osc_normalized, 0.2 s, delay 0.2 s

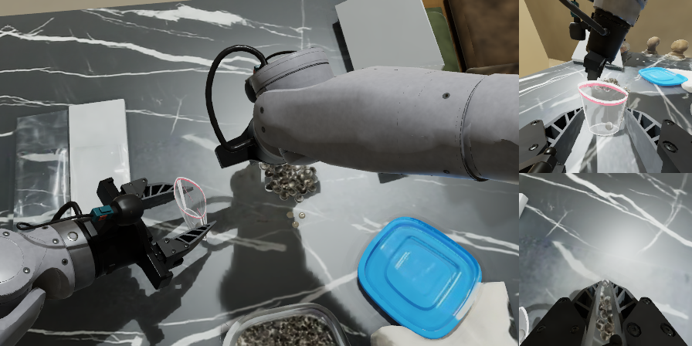R 528 -21 14, 33 10 -94, 29 -96 0, 9. L 441 72 40, 42 -81 -40, -89 -46 0, 51. Camera 82 36 859, 44 -5 -90, -12 -99 0

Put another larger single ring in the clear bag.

[-0.035, 0.035, 0.084, 0.001, -0.012, 0.099, 0.85, 0.000, 0.000, 0.000, 0.000, 0.000, 0.000, -0.10]
